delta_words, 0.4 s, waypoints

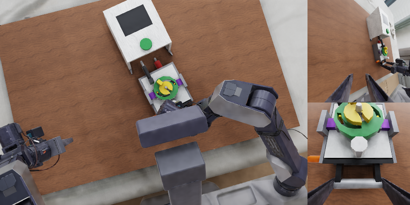R 90 1274 139, -9 97 21, 89 -1 46, 82. L -261 1153 59, 52 78 34, 77 -60 20, 26. Camera 1342, 0 99 15, 100 0 0

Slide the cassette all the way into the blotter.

R left 7 up 2 away 11 tipaway 1 cw 1 tipleft 1 close 40 L right 0 tipaway 0 open 1
